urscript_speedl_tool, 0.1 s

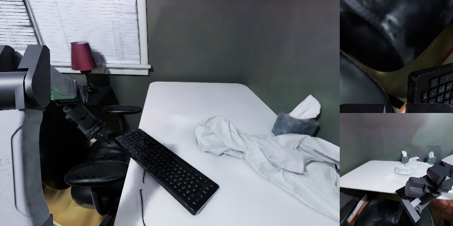R -234 454 525, 30 91 28, 65 -41 64, 0. Camera 507, 1 51 86, 100 -3 0

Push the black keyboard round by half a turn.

speedl(in_tool([0.001, -0.011, 0.028, 0.00, 0.00, 0.00]), a=5)
rq_move(255)
